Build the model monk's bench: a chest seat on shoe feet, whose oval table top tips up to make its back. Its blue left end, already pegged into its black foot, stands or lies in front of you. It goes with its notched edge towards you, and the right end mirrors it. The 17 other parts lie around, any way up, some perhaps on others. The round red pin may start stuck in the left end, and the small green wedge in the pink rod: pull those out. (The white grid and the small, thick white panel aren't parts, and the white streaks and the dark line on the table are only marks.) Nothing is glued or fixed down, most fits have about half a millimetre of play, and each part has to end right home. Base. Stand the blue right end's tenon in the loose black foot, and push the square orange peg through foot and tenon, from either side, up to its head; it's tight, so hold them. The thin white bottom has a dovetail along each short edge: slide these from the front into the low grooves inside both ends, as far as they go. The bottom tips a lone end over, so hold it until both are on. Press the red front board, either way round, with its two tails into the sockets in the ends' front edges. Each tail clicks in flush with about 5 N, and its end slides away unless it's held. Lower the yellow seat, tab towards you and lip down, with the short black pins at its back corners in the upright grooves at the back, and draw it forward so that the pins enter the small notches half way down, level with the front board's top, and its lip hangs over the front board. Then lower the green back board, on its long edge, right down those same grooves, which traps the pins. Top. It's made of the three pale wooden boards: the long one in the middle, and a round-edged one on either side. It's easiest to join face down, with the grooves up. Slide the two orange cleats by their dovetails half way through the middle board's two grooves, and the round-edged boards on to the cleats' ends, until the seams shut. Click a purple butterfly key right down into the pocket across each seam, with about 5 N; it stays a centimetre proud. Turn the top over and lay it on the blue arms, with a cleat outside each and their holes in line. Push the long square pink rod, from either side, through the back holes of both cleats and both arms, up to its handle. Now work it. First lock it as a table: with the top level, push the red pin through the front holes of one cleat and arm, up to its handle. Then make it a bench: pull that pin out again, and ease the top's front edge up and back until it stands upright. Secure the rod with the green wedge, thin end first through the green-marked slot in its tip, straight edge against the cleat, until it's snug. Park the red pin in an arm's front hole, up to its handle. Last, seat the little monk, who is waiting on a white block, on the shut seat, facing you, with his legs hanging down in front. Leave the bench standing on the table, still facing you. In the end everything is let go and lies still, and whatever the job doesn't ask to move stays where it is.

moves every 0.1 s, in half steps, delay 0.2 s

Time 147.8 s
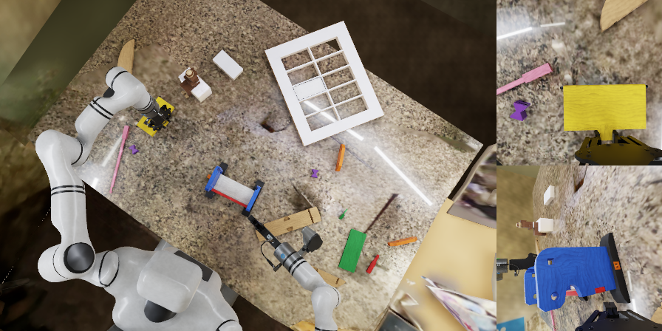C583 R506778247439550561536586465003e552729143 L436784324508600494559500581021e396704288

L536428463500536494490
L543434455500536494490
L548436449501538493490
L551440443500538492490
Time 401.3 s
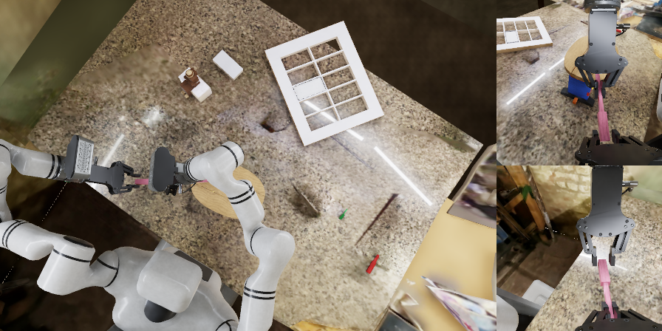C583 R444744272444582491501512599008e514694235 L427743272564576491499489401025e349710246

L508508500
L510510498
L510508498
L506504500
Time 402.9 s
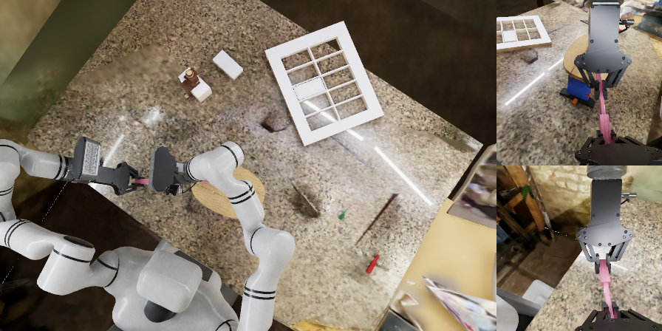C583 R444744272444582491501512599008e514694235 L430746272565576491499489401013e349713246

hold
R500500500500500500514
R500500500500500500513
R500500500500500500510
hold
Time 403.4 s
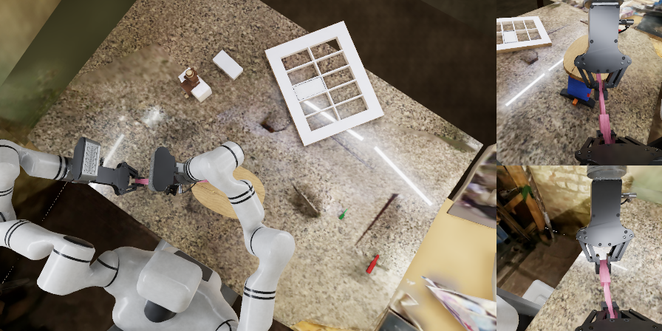C583 R444743272444582491501512599013e514694235 L430746272565576491499489401013e349713246

hold
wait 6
R516480503503500500500 L484520499
R531460504 L472540499
R550458507519496503500 L473536516499504501490
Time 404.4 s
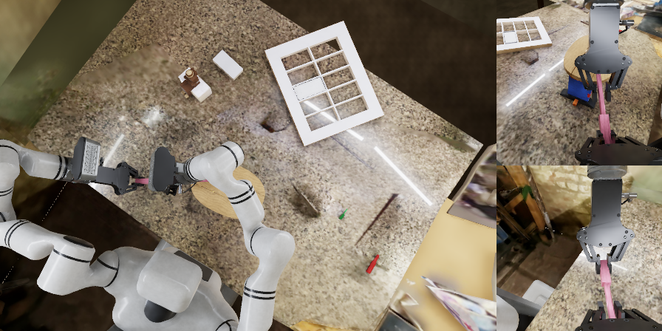C583 R445743272444582491501512599019e515694235 L429747272565576491498490401013e349713246

R563466508533494505500 L481522534501508501490
R577482504539496505500 L489506552504508501490
R580490504539498505500 L490500553504508501490
R551498503521500503500 L496496534503506500490
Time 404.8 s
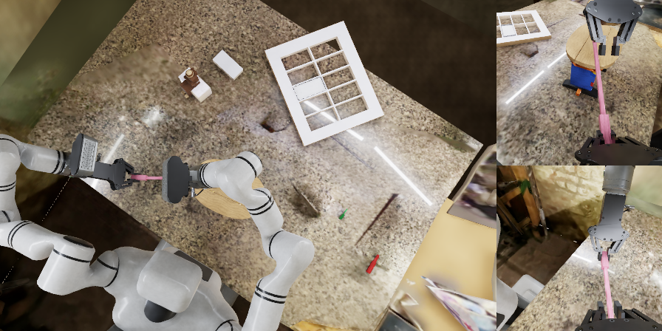C583 R454736272443582502497496600019e526695232 L424753277564576489495491401013e351716246

R549502499521500503500 L493498532503508503490
R562500494531498504500 L485500540504512504490
R552504496521500503500 L491496535504506501490
R551506497521502503500 L489496533504508501490
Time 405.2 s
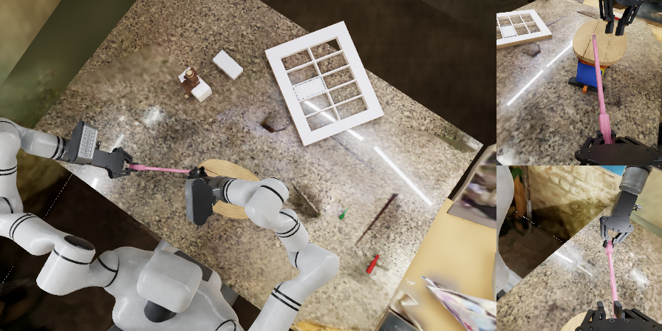C583 R465735271440578517494475597019e540703225 L422753284562577487489493401013e353714253

R560504492531500504500 L482500541506514503490
R551506491521502503500 L489498533503508503490e504470522
R551508491521502503500 L489496533504508501490e504468522
R560506490533500502500 L480496544507512501490
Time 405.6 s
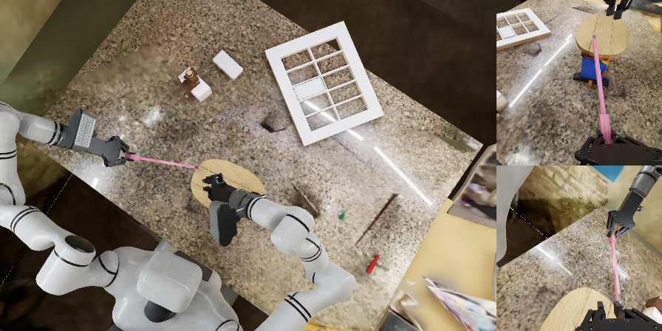C583 R476736270438573530494457590019e551712213 L419754291560578485482495402013e355711260

R549510490520502502500 L488496532504506501490
R546508487520502502500 L490498532504508504490
R557504484531500504500 L482504541507514504490
R545510486519504503500 L489498533504508501490
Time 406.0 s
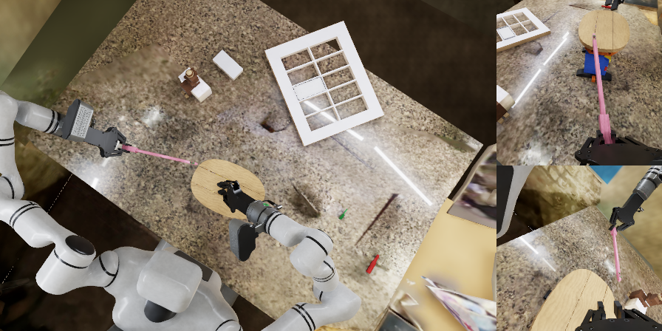C583 R486737268437565543494441581019e557721200 L416754298558580484475498403013e358706264

R543510485517506505500 L494506527502508504490e515474522
R554504481533502502500 L493518532506514508490e523472528
R565514475534504504500e460574400 L506520535508512509490
R561514474534506507500e445570408 L517526526506512511490
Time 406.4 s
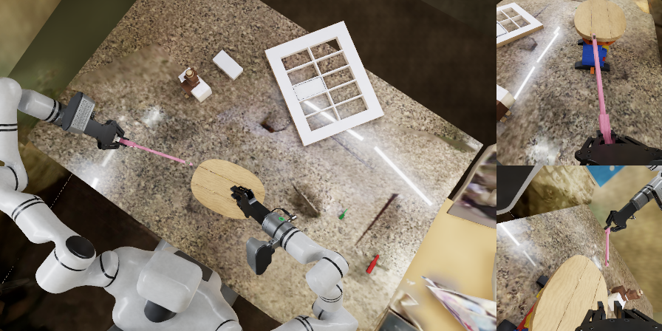C583 R496737265437555555494426567019e556731185 L413756303554582481467500406013e362703270

R555516471533506508500 L526524513505512507490
R554516473532506507500 L527516506503510505490
R550520475533508505500 L524508500502506504490
R544524475534508507500 L521502497
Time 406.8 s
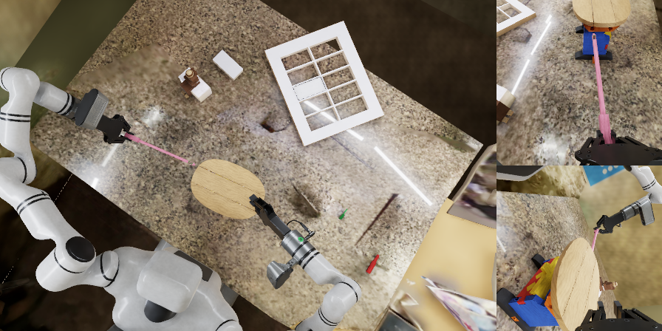C583 R508740260437537569495410544019e546744167 L416761307547586480460500408013e367702275

R530532478533506508500 L518500495
R520534483527506508500 L515500495
R512526489520504507500 L511500497e494492497
R505522494514504505500 L507500498e494490497
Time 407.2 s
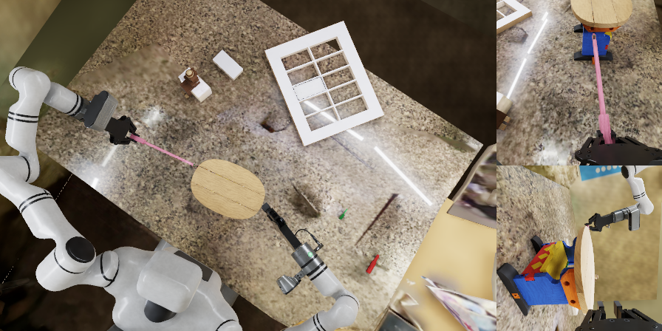C583 R516745256440518578497402520019e532751159 L419762307545587479458500409013e368702276

R500520497513504504500 L504498501
R497518497510502504500 L504500501
R497514497507502504500e492498482 L503500500
R498512496509502502500e497496479 L504500498
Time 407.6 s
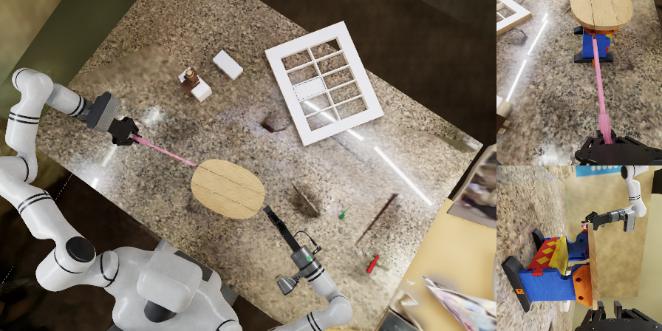C583 R517750254441508580499400508019e525754158 L421762306545587479458500409013e367702276

R505516497507504501500 L504500498
R503516497506502503500 L506500500
R499512499506502503500 L506500500
R499506499 L504498501
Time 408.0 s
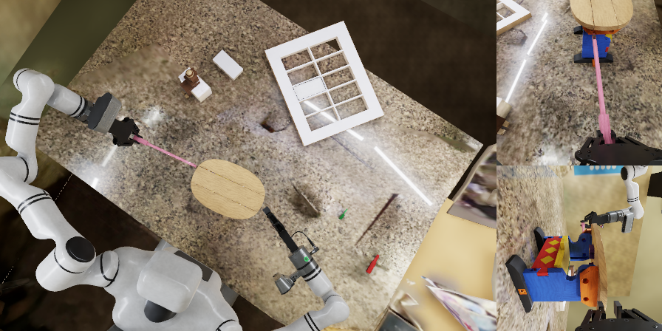C583 R516752254442502581499400502019e523754156 L421762306545587479458500409013e367702275

Re507496490
Re509494490
R506502500
R503500500
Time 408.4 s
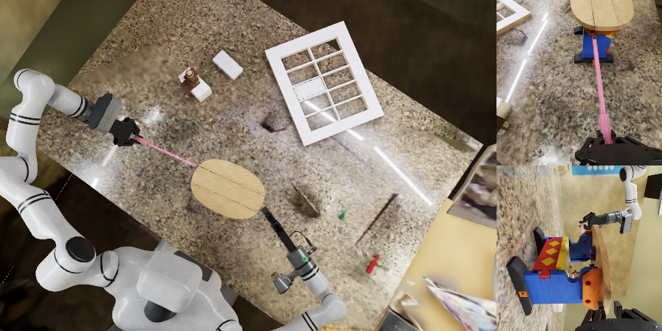C583 R516753254442500581500400500019e522754155 L422763306545587479458500409013e367702275

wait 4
R500500503
R496500507
R495500509
R493500510e512494495
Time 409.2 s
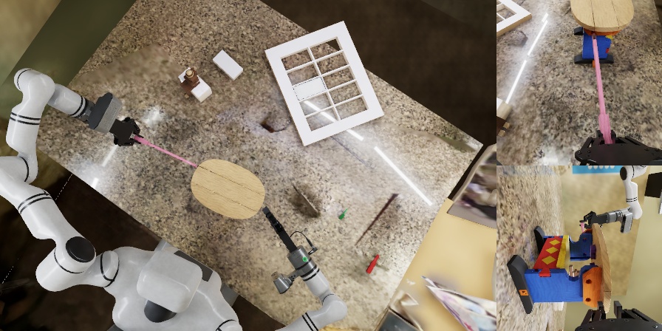C583 R516753254443500582500400500019e523754155 L422762306545587479458500409013e367702276

R492500512e514494494 L501500499
R496500510 L504500498
R496500507
R493500510 L504500498
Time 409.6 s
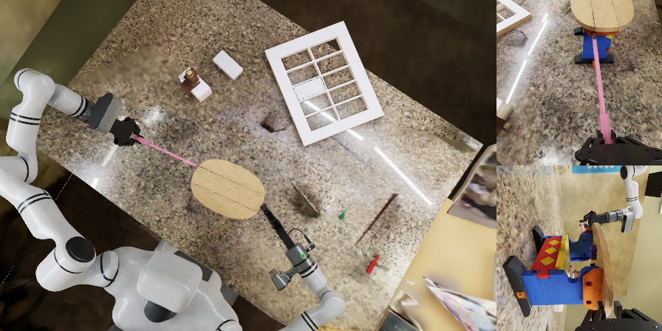C583 R515753256442500582500400500019e524753154 L422762306545587479458500409013e367702276

R492500512e511496499 L504500498
R493498510e514494496 L504500498
R496500507 L504500498
R493500510 L504500498
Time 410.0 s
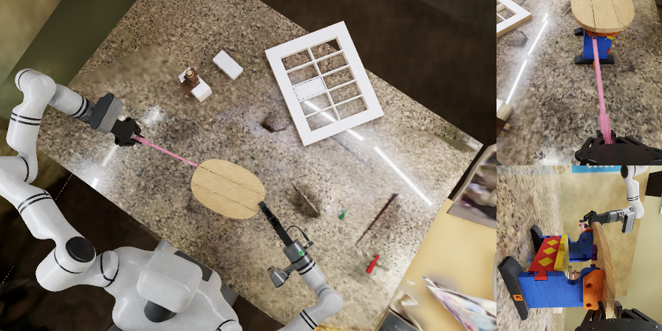C583 R513753258442500582501400500019e524753154 L423762306545587479458500409013e368702276

R492500509 L503502497
R493500510 L503502497
R492500512e513496501 L503502497
R493500510e514494496 L503502497
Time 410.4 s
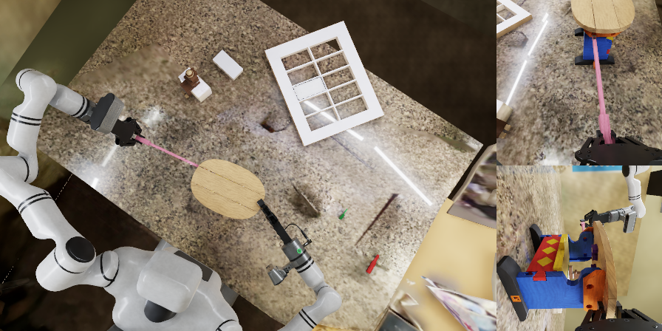C583 R512753260443500582500400500019e524753154 L423762306545587480458501409013e368702276

L507502495
L508502494
L509502492
L511500494
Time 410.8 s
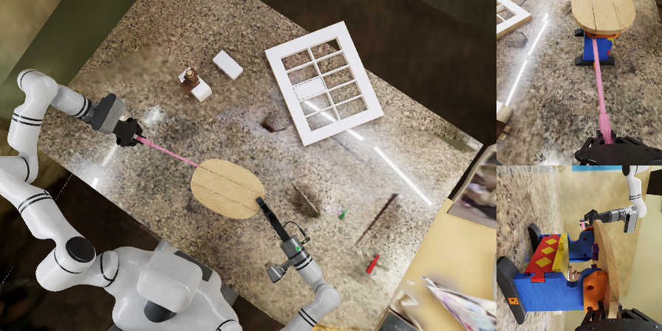C583 R511754261442500582500400500019e526752153 L424762305545587480458500409013e368702276

L511500494
Re514494494 L512500492
Re514492494 L514500494
L514500494
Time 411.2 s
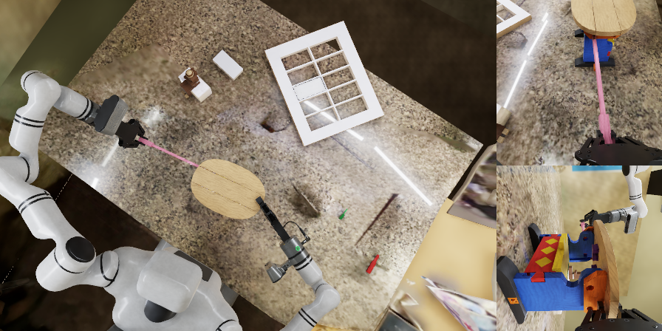C583 R511753261442500582500400500019e526752153 L426762304545587480458500409013e368702276

L514500494
L515500492
L515500492
L515498492
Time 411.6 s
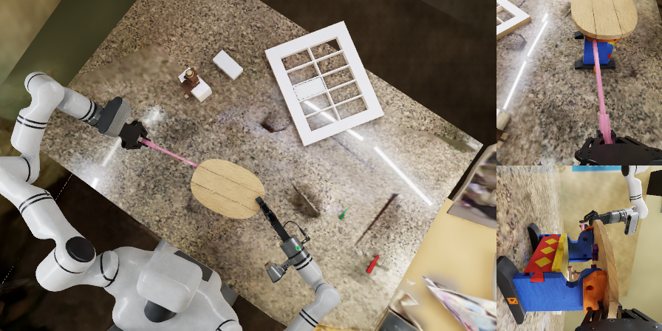C583 R511753261442500582500400500019e527751152 L428762303545587479458500409013e368703276

L515498492
L514500494
Re511494497 L515500495
Re511494497 L517500493
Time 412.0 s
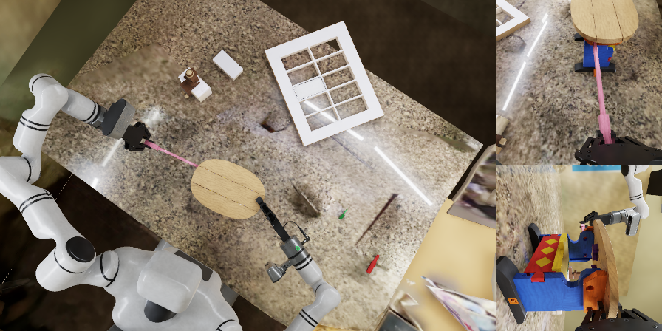C583 R511753261442500582500400500019e527751152 L430762302545587480458500409013e368703276

L517500493
L515500492
L515500492
L514500494
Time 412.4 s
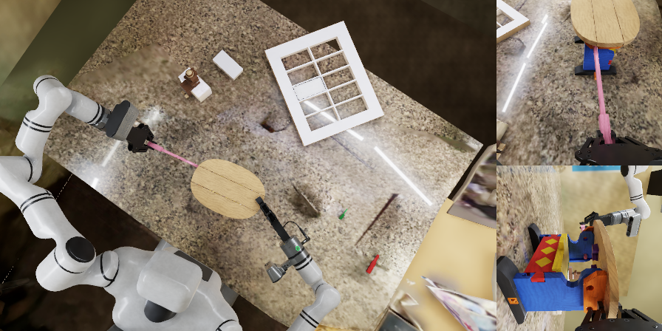C583 R511753261442500582500400500019e528751151 L433762301545587480458500409013e368704276

L514500494
L515498492
L515498492
L517500493
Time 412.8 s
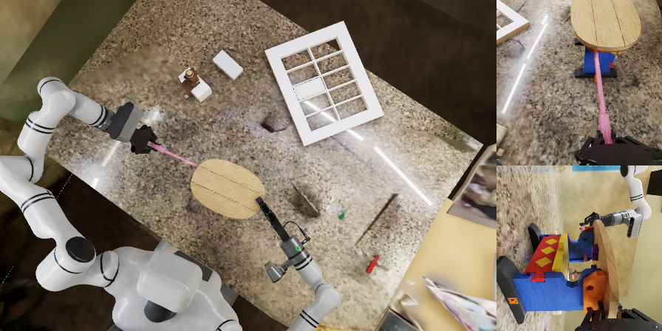C583 R511753261442500582500400500019e528751151 L435762300545587480458500409013e369704276

L517500493
L514500494
L514500494
L517500493
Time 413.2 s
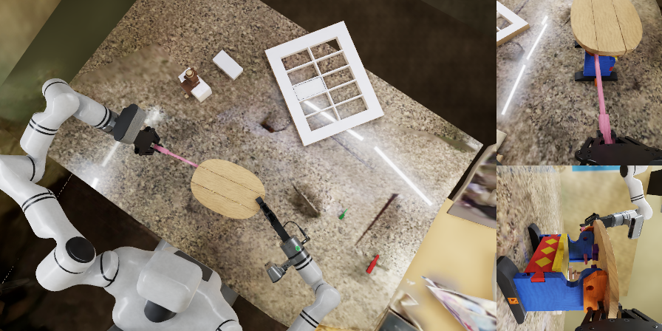C583 R511753261442500582500400500019e528751151 L437762299545587479458500409013e369705276

L515500492
L514500494
L514500494
Re510496498 L514500494
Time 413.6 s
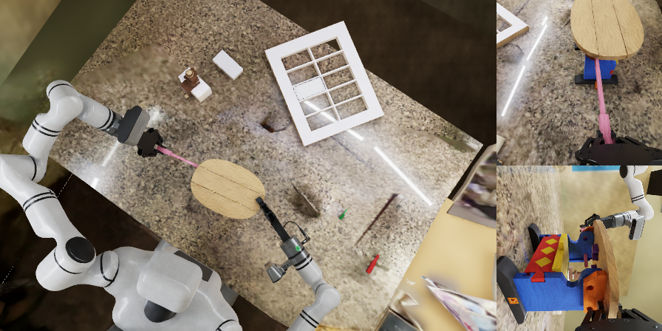C583 R511753261442500582500400500019e528751151 L440762298545587479458500409013e370705277

Re510496498 L515500492
L517500493
L515500495
L514500494
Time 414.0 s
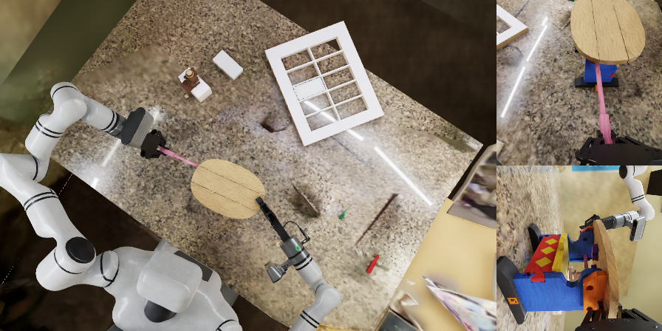C583 R511753261442500582500400500019e529750151 L442762296545587479458500409013e371706277

L515500492
L514500494
L514500494
L514500494
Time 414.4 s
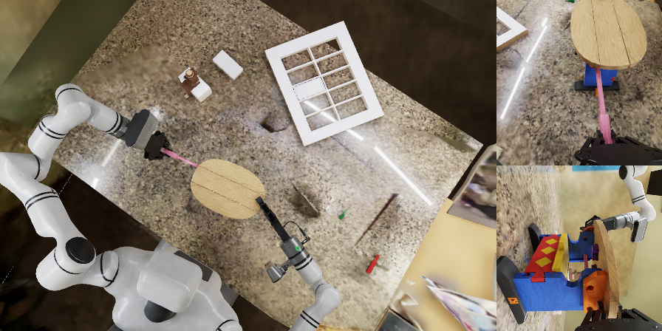C583 R511753261442500582500400500019e529750151 L445762295545587479458500409013e372706278

L514500494
L514500494
L517500493
L514500494
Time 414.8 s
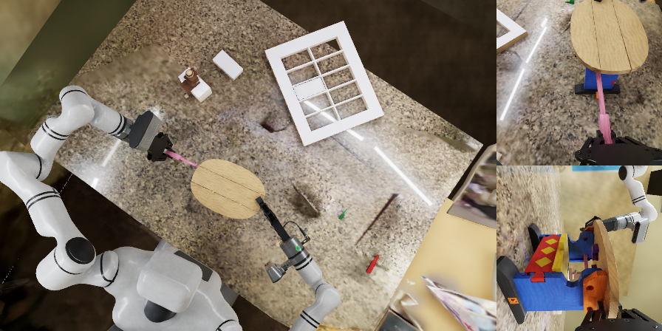C583 R511753261442500582500400500019e529750151 L447762294545587479458500409013e373706278

L514500494
L514500494
L514500494
L514500494
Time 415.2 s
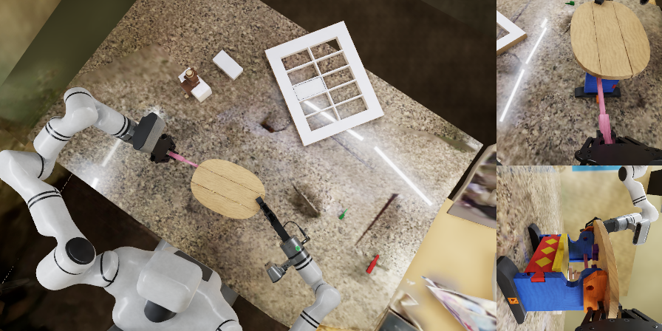C583 R511753261442500582500400500019e529750151 L449762293545587479458500409013e374707279

L515500492
L514500494
L514500494
L515500492
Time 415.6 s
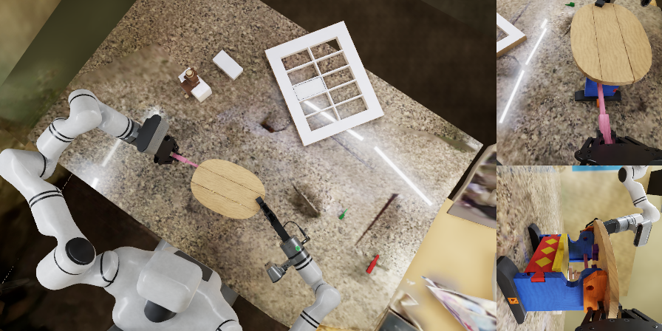C583 R511753261442500582500400500019e529750151 L452762292545587479458500409013e375707279

L514500494
L514500494
L515500495
L514500494
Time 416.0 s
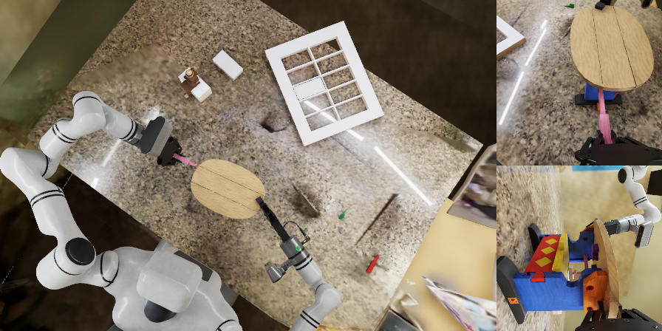C583 R511753261442500582500400500019e529750151 L454762291545587479458500409013e376707280

L514500494
L514500494
L515500492
L515500492
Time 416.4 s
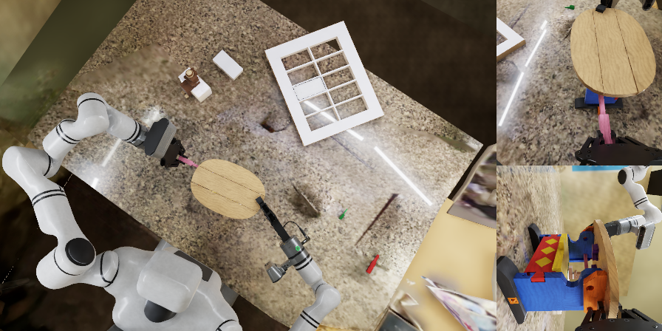C583 R511753261442500582500400500019e529750151 L456762290545587479458500409013e377708281

L514500494
L514500494
L517500493
L517500493
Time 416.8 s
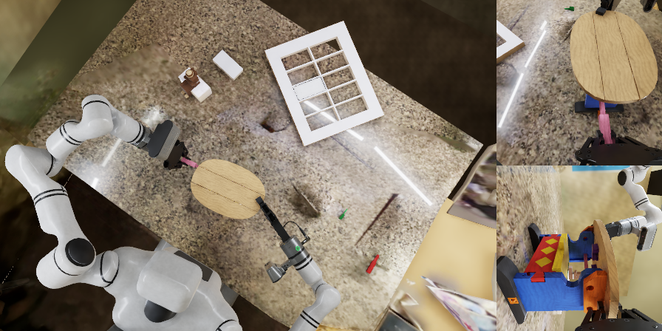C583 R511753261442500582500400500019e529750151 L459762289545587479458500409013e379708281

L515500495
L515500495
L512498495
L514500494
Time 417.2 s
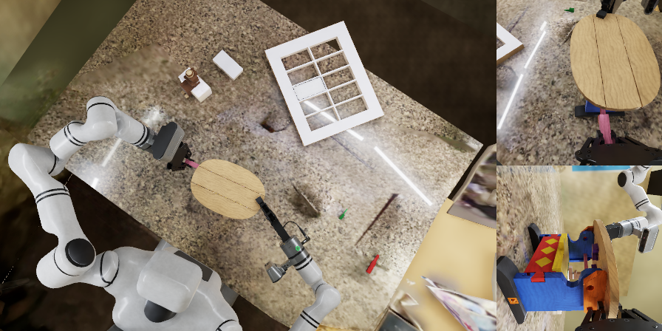C583 R511753261442500582500400500019e529750151 L461762288545587479458500409013e380708282

L514500494
L512500495
L512500495
L514500494
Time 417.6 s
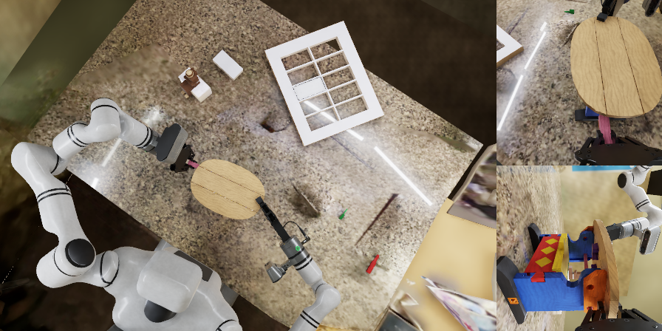C583 R511753261442500582500400500019e529750151 L464762287545587479458500409013e382708283

L512500495
L512500495
L514498494
L512498495
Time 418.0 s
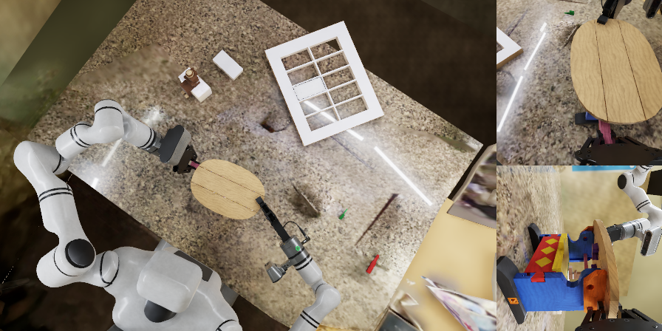C583 R511753261442500582500400500019e529750151 L466762286545587479458500409013e383708283

L508500497
L504500498
hold
hold
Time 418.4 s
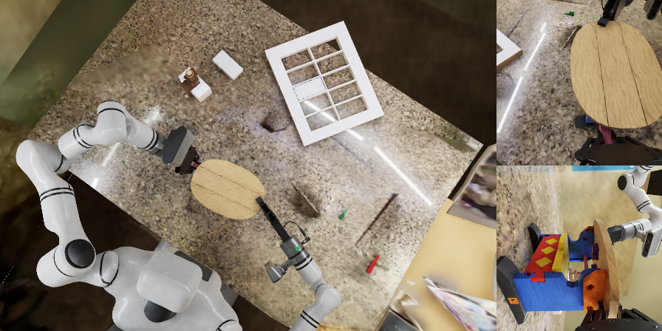C583 R511753261442500582500400500019e529750151 L467762285545587479458500409013e384708284

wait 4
L500500500500500500514
L499500501500500500510
L499500501500500500507
hold
hold
hold
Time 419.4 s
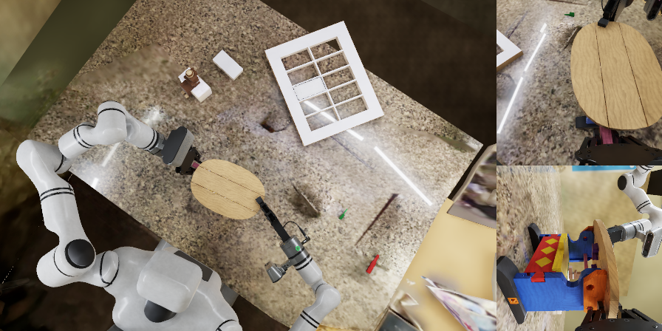C583 R511753261443500582500400500019e529750150 L467762285545587479458501409022e384708284

R513500479 L486480506
R528500460 L475458510
R547506451493498493500 L479466511
R552510450487494488500 L489484506
R536508468492496491500 L495494503
R538510472488496487500 L497496503
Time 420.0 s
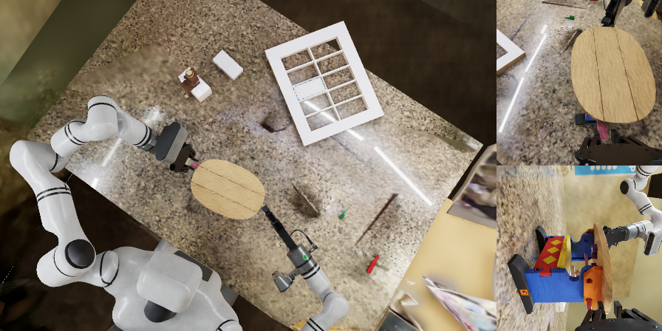C583 R517754254441504581497400503019e532747147 L464757286545587479458500409022e382705284

R552514466482494481500 L497496503
R552512472485496481500 L499496501
R550516475483494483500
R558520471479494479500 L497498500
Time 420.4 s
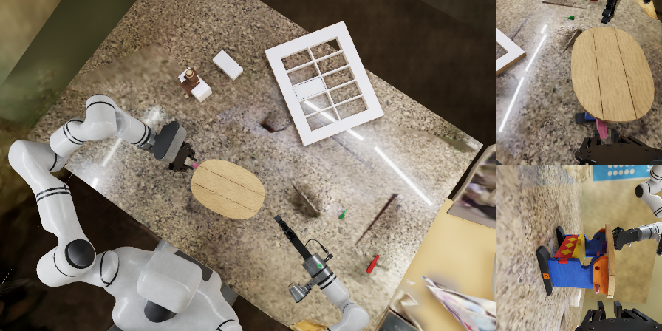C583 R526756247440517578487402512019e541740144 L464756287545587479458500409022e382705284

R553514477483496480500 L497496500
R553514477485494481500 L497496500
R561520474480494480500e541462518 L497498503
R554514481483496483500 L499498501
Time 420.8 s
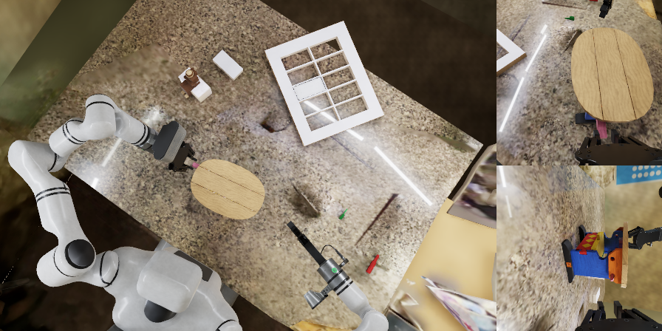C583 R536760242440535572474406523019e550732144 L464755287545587479458500409022e382704284

R551514482483496483500 L499498501
R561518477482496478500 L499496501
R551512482485496481500 L499496501
R551512482483496483500 L499496501
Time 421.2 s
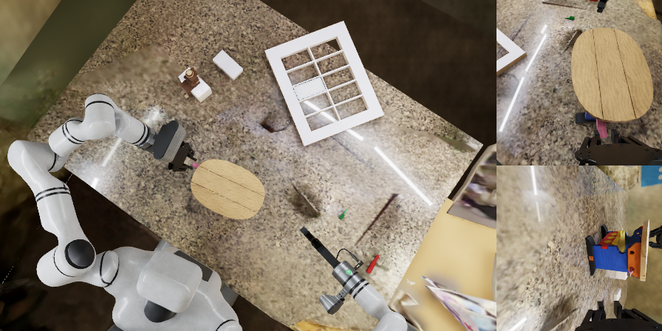C583 R548763237443551565461414533019e557724148 L463755287545587479458500409022e382704284

R563518478479494479500 L497498500
R554512484485496481500 L497498500
R553510483485496481500
R561518477480496480500 L499500501
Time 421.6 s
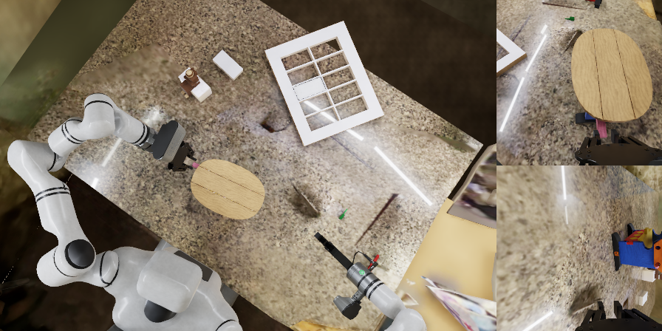C583 R559767233450566556448425542019e563716152 L463755287545587479458500409022e382704284

R554510484483496483500 L500502500
R552508484485496481500
R561514480482496478500
R553510483483496483500 L500504500
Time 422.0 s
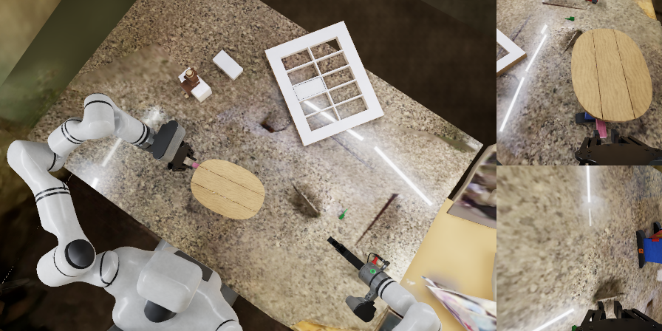C583 R570770229457578545438438549019e566710157 L463755287545587479458500409022e382704284

R553508483483496483500 L500504500
R561512480482496478500 L501504499
R552510484486496482500 L501504499
R553508486486496482500 L500504500
